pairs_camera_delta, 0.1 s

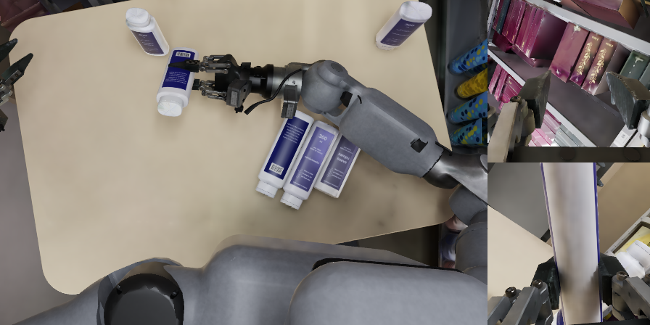R -135 -175 926, -100 -9 -1, 8 -73 -68, 32. L -380 -189 802, 68 -72 13, -69 -57 44, 52. Camera 1045, 0 -7 -100

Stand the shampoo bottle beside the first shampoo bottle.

R: position x=+9 y=-23 z=+3 rotation rx=-12.5 ry=-0.4 rz=+0.5 grip=-32 | L: position x=+0 y=+0 z=+0 rotation rx=+0.0 ry=-0.1 rz=+0.0 grip=+1
